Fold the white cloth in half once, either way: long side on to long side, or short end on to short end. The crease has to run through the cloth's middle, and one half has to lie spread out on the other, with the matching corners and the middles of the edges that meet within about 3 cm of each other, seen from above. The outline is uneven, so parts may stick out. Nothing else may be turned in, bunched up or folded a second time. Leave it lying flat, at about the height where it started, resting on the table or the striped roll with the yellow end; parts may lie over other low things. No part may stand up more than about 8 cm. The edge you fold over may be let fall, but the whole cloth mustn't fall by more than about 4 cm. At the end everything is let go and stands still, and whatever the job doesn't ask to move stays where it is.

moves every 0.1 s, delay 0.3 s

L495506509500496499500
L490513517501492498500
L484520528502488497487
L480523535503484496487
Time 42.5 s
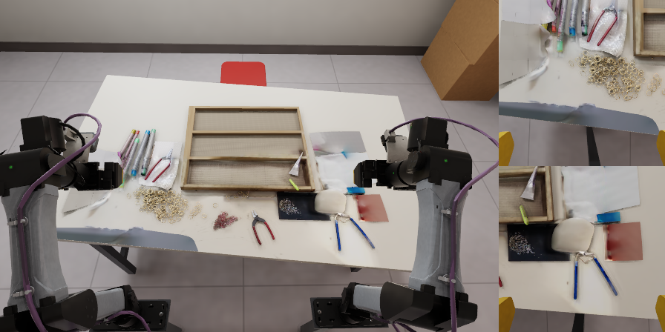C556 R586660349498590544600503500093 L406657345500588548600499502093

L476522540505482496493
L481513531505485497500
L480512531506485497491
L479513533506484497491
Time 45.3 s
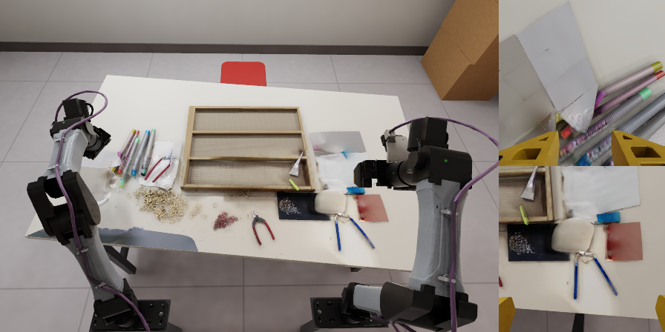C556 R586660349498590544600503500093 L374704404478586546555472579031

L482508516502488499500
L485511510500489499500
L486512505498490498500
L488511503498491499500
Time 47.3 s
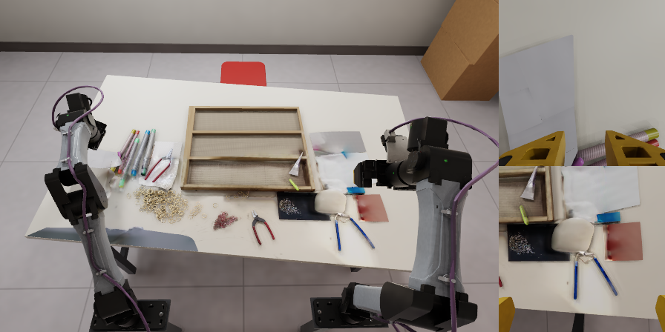C556 R586660349498590544600503500093 L365712416471586543533467589023

L497513505
L494526509500500501500
L491536513
L489535515502500502500
L489522516504500503500
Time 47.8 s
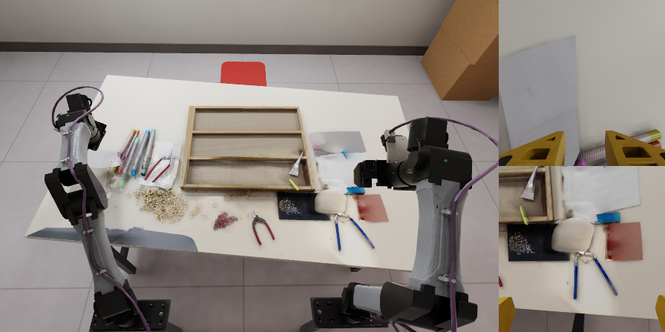C556 R586660349498590544600503500093 L365715416471587541532469589023

L490511517506500503500
L492504517507501503500
L493503516507501503500
L494502513506501503500
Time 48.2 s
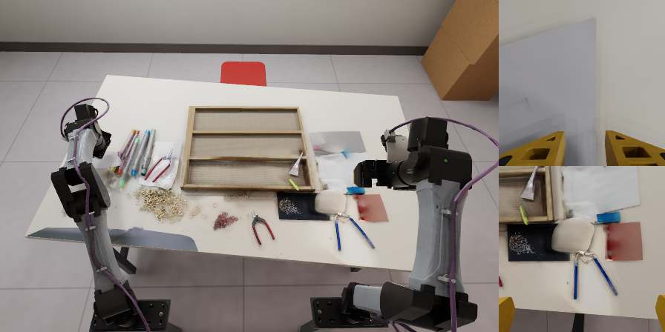C556 R586660349498590544600503500093 L363729417472588537531472591023

L495504511505501502500
L496506509504501502500
L496509508503501502500
L497509507503501501500
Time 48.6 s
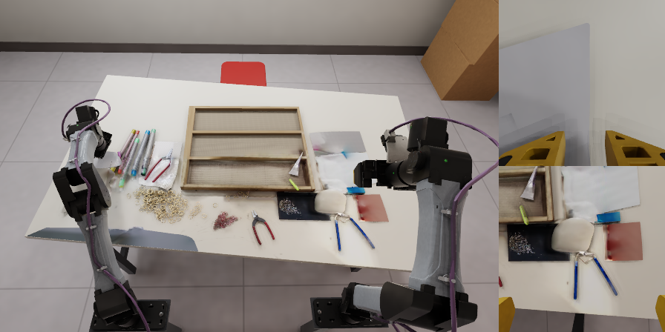C556 R586660349498590544600503500093 L362730420470587540532469590023

L497510506
L497510506
L497509506
L498509504
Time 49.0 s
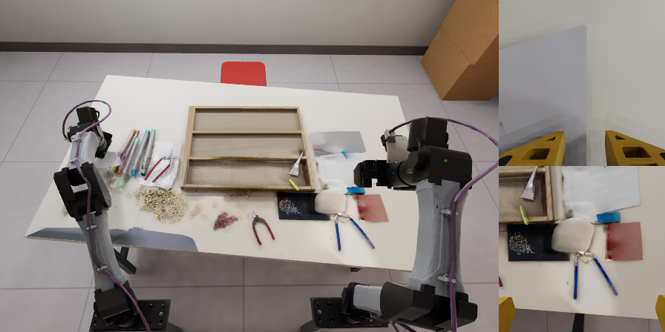C556 R586660349498590544600503500093 L361732421470586541532469589023

L498508504
L499507503
L499507503
L499507503
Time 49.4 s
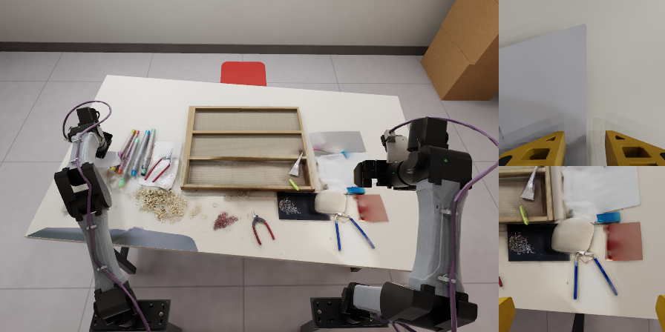C556 R586660349498590544600503500093 L361732421470586542532468589023

L499507502
L500507500
L501507499
L502506498
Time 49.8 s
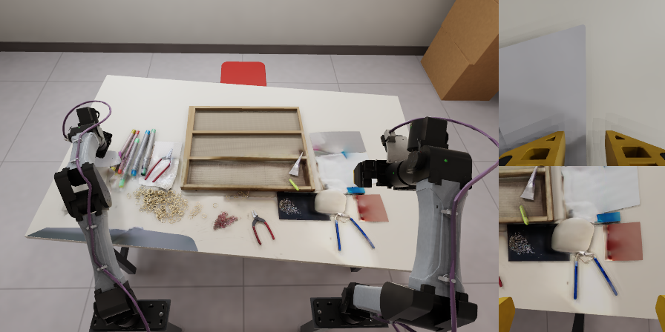C556 R586660349498590544600503500093 L361732422469585543532467589023

L502506497
L502505497
L502505497
L502505496
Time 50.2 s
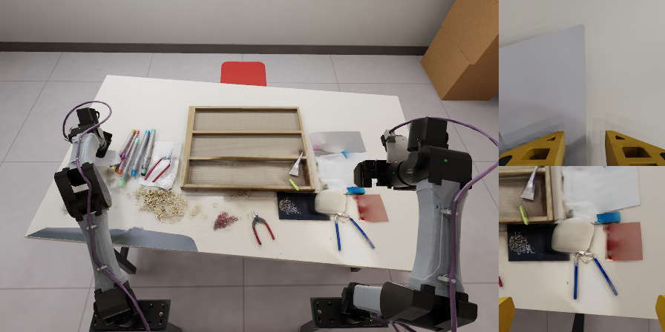C556 R586660349498590544600503500093 L360732423469584544533466588023

L502505496
L502505496498500499478
L502505496498500499478
L503504497498500499492
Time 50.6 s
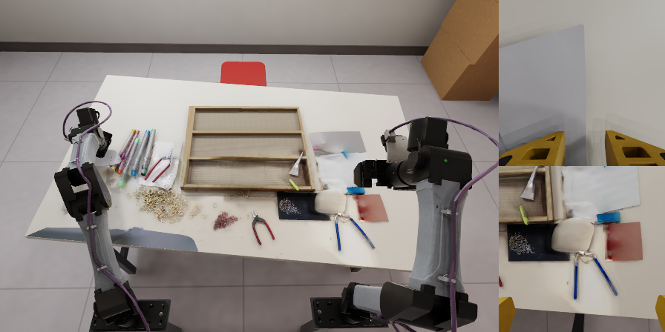C556 R586660349498590544600503500093 L360732423469584544533466588023

L503503497498500499492
L503503497498500499492
L503503497
L503503497
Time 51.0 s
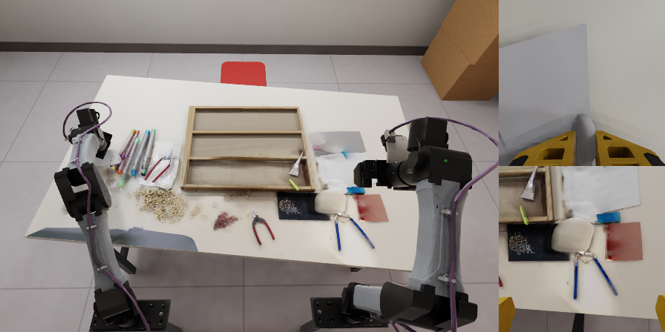C556 R586660349498590544600503500093 L360733423468584544533466588009

L503503497
L503503497
L503503497
L503503497
L502503498
L502502498
L502502499
L502502499
L501502498
L501502498
L501502498
L501502498
L501502498
L501502498
L501502498
L497500497499498499508
L493497495499496499500
L490493493499494500500
L487489491499492500500
L487477491506493501500
L487466492513494502500
L487453491520496503500
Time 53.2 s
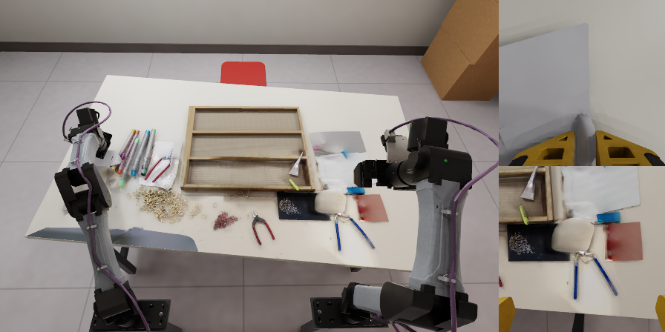C556 R586660349498590544600503500093 L360733422469585542531467589009

L487440495527497504500
L487431503535499505500
L487423511541501506500
L487424521538501507500
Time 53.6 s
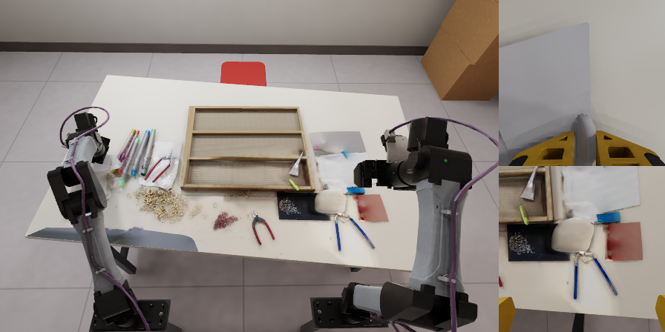C556 R586660349498590544600503500093 L360733413469585542526465590009

L486425530533501508500
L486425534529501509500
L488426532526501509500
L488428528524500509500
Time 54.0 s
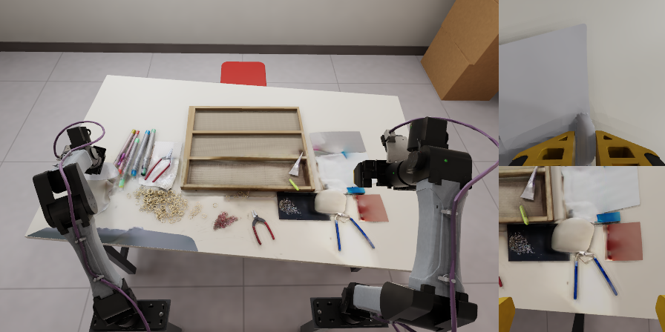C556 R586660349498590544600503500093 L361732407470580552524454585009

L488429527523500509500
L488431525522500508500
L489429519529501508500
L490435511533502507500
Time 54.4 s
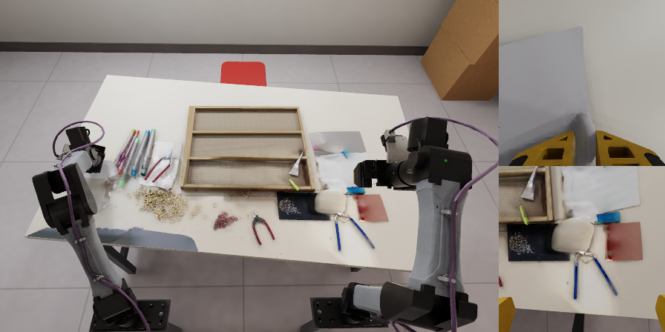C556 R586660349498590544600503500093 L360730410470577556525449582009

L492446503535502506500
L493452504536503506500
L495452503538504505500
L497446503540504506500
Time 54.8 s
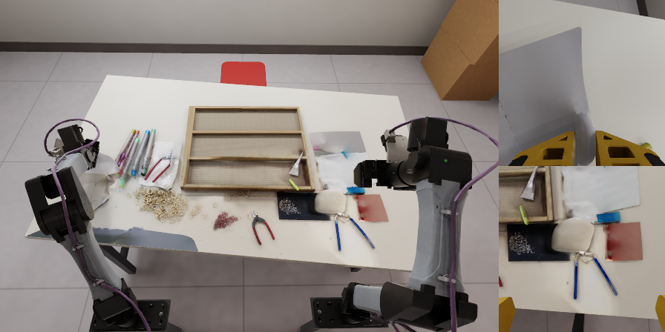C556 R586660349498590544600503500093 L359718409468563571527435571009

L497440496541504506500
L497437491540504507500
L498440494535504507500
L498444495531503507500
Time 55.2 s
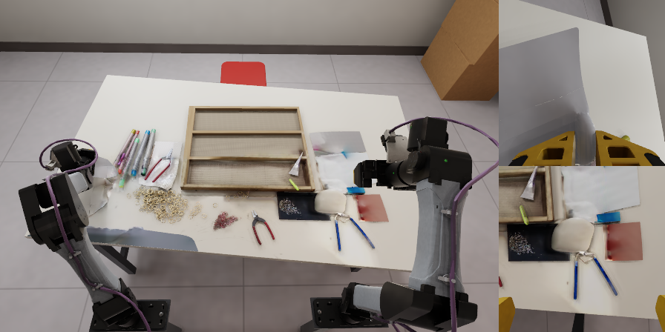C556 R586660349498590544600503500093 L359718405470548582527421556009

L500449495527503507500
L501454493523503507500
L500457493521503507500
L500460494519503507500
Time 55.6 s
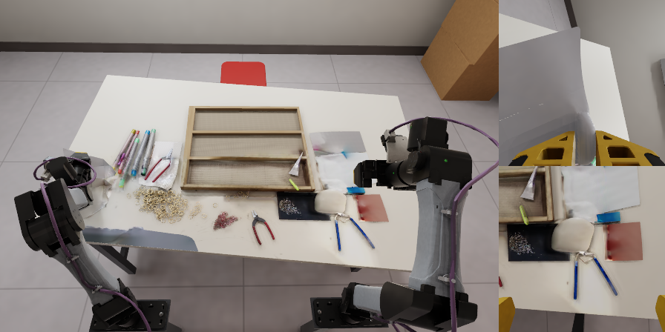C556 R586660349498590544600503500093 L359712399471527592527410535009

L501462495517502507500
L501464496516502507500
L501465495515502507500
L500466495515502507500
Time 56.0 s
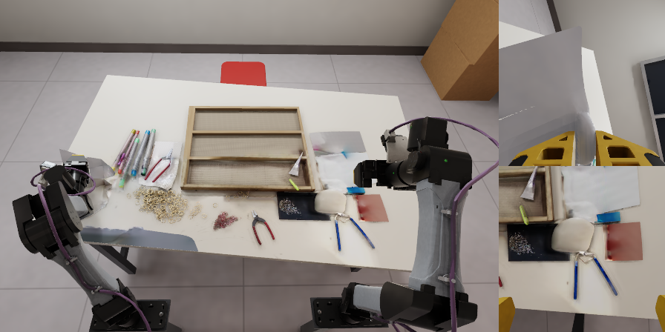C556 R586660349498590544600503500093 L359709396471519594527408527009

L500468496513501506500
L500469499512501506500
L501470501511501506500
L500471502510501507500
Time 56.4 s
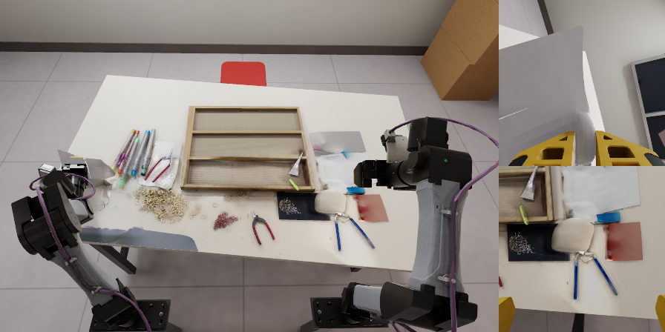C556 R586660349498590544600503500093 L359708394472513595528406521009

L500473501510501507500
L500474501509501506500
L500476501508501506500
L500481501507500505500
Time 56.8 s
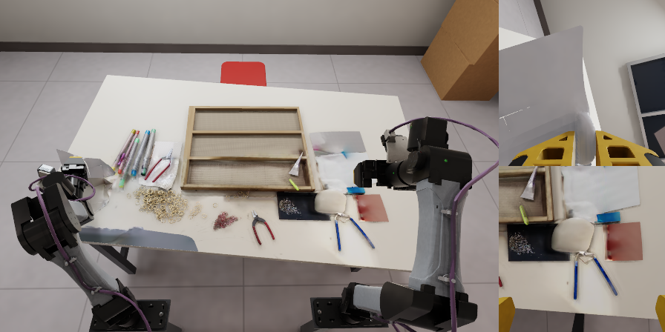C556 R586660349498590544600503500093 L359707394472511595528406519009

L500487501505500504500
L499494500502500502500
L500500500
L500502500
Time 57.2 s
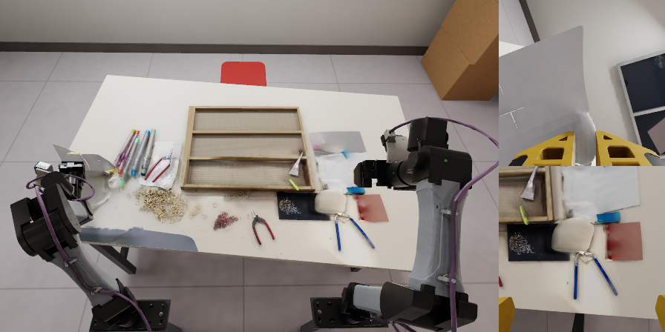C556 R586660349498590544600503500093 L359701394473504596532406513009

L500502500
L500502500
L500502500
L500502500
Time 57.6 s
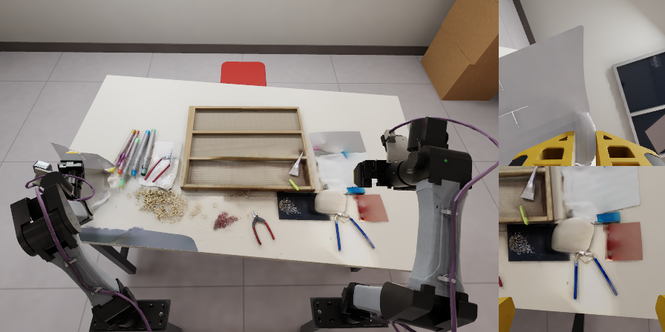C556 R586660349498590544600503500093 L359700394473502596534407511009

hold
L500502500
L500502500
L500502500
L500502493499496500500
L500501486500492500500
L500502474500485500500
L499500466501478501500
L498504461502474501500
L498508462502473502500
L494506473502478502500
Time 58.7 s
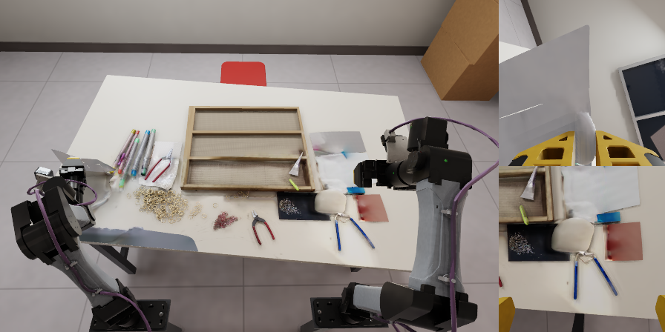C556 R586660349498590544600503500093 L360703387464506593531407518009

L492508476500479501500
L492509478499481500500
L495514478498482499500
L496512482498485499500
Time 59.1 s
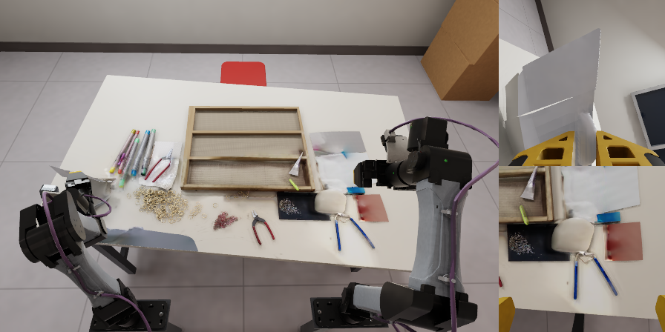C556 R586660349498590544600503500093 L361706377447506584528407525009

L496510486498487499500
L497511488497489498500
L498512489496490497500
L499512490496491497500
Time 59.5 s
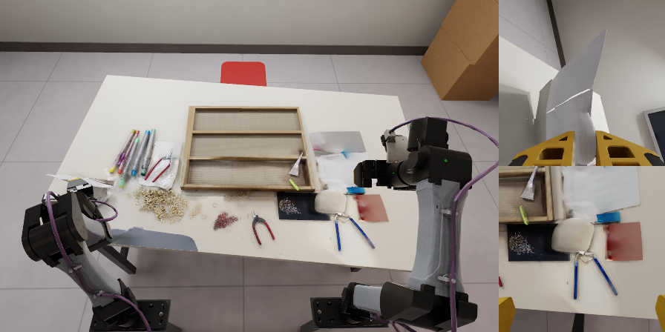C556 R586660349498590544600503500093 L361710372437510577525408532009

L499513490496492496500
L500515490495492496500
L500517490494492495500
L501515492495493496500
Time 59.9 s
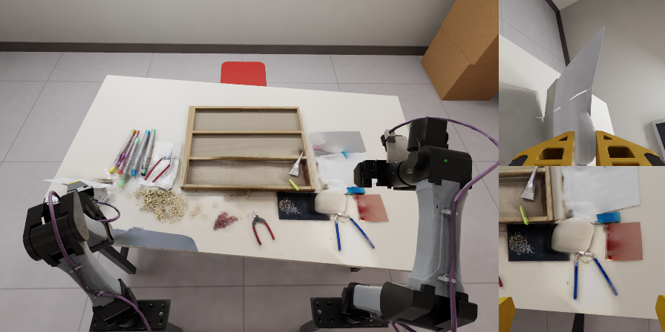C556 R586660349498590544600503500093 L360711370432512573522409535009

L501513493496494496500
L501512494497495496500
L501511495497496497500
L501510496497497497500
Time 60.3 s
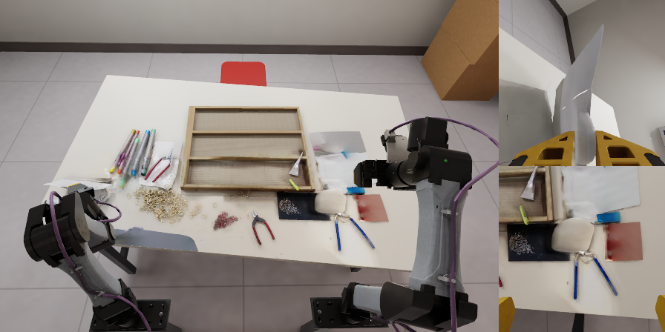C556 R586660349498590544600503500093 L360712368430514570520410538009

L501509497498497497500
L501508497498497497500
L501506498
L500504498
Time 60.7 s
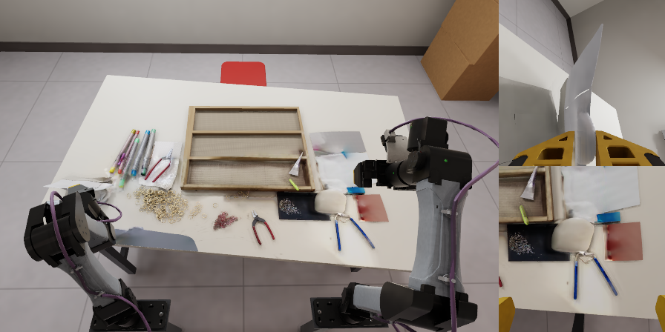C556 R586660349498590544600503500093 L360713367429516568518410540009

L500502499
hold
hold
hold
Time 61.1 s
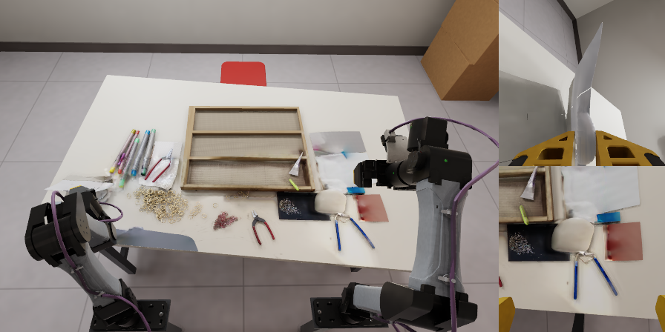C556 R586660349498590544600503500093 L361715367428519566515410542009

hold
L500499501500501501519
L500499501500501501519
L500499501500501501512
hold
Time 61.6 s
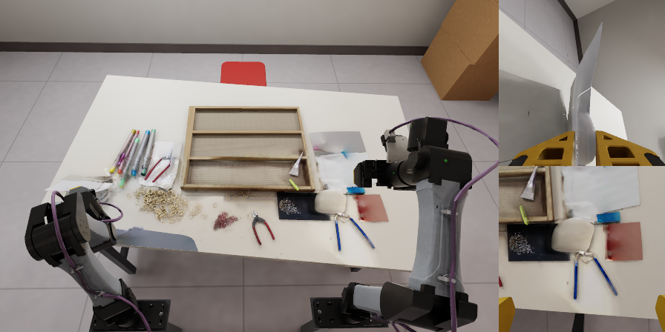C556 R586660349498590544600503500093 L361715367427519566515410542013

hold
hold
L509497492498501498500
L518496484495501495500
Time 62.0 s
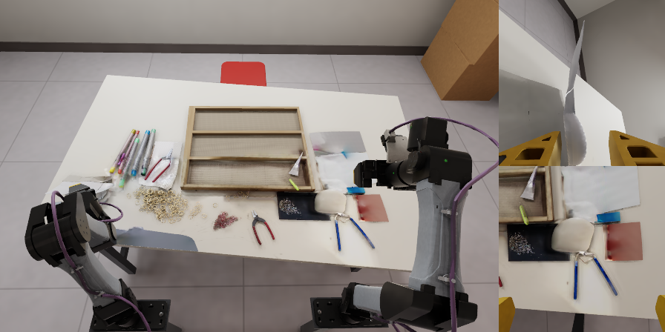C556 R586660349498590544600503500093 L361715367427519566515410542028

L526489477491501490500
L528485475488500486500
L522486477483498482500
L517496477476497479500
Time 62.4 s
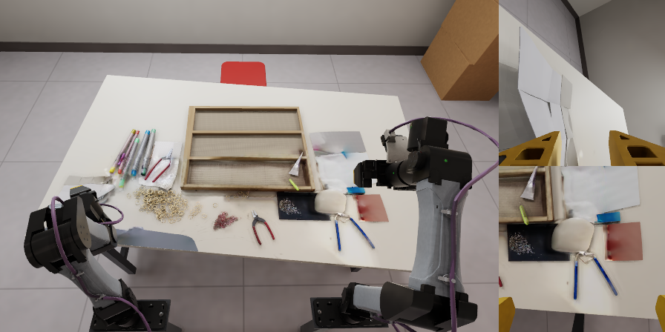C556 R586660349498590544600503500093 L365712363430521568514411543028

L510500483472497477500
L508497485471497476500
L508507485476498481500
L508516484482499486500
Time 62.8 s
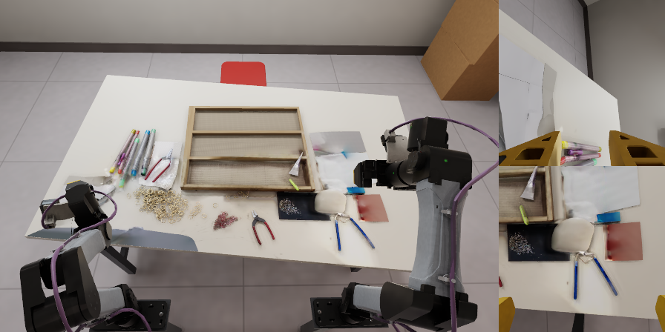C556 R586660349498590544600503500093 L370697360433535566503413549028

L508522484487499490500
L505515490492499493500
L503506495497499495500
L501502498499499496500
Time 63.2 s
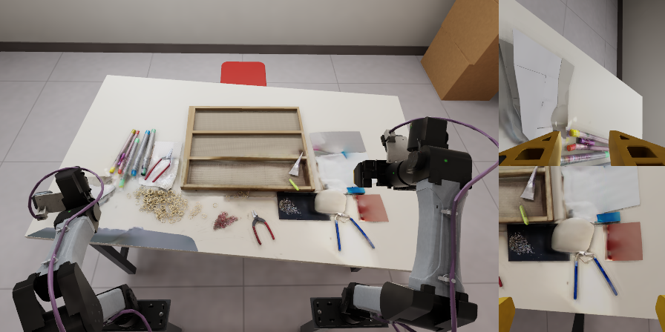C556 R586660349498590544600503500093 L372698357438554557493423564028

hold
L499496501
L498495502
L498496501
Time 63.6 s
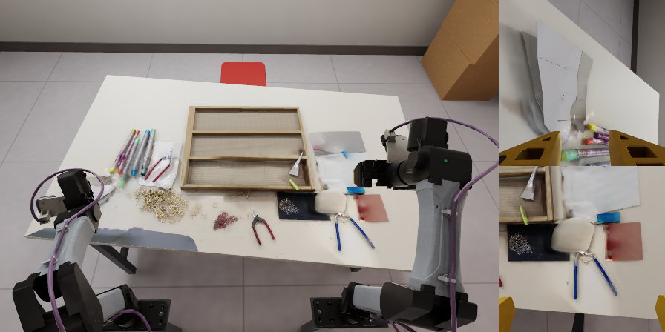C556 R586660349498590544600503500093 L374700356440559555489426567028

L498497501
hold
hold
hold
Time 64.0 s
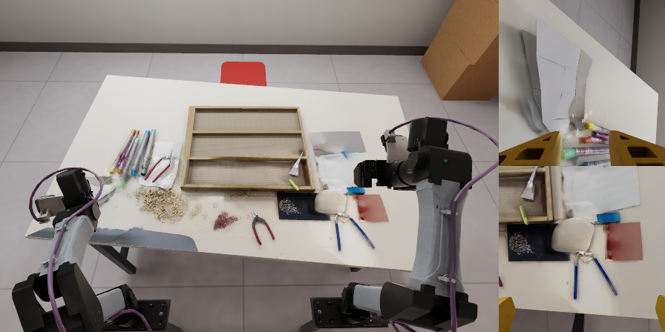C556 R586660349498590544600503500093 L374699356441558555488426566028

hold
hold
hold
hold
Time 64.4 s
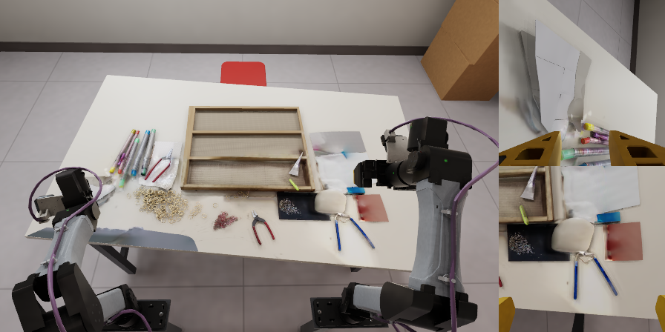C556 R586660349498590544600503500093 L373699356440558555488426566028

hold
hold
hold
hold
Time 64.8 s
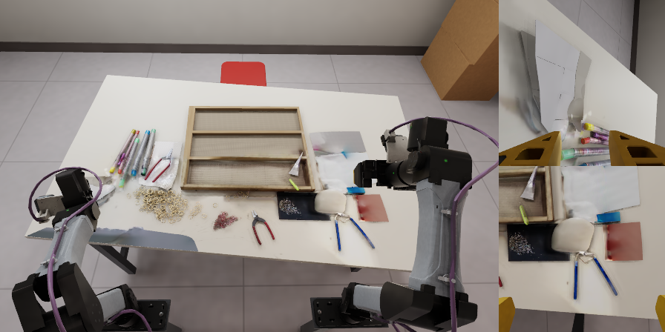C556 R586660349498590544600503500093 L373699356440558555488426566028

hold
hold
hold
hold
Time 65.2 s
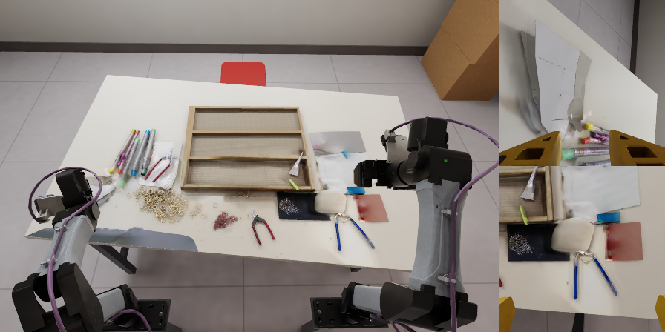C556 R586660349498590544600503500093 L373699356440558555488426566028

done
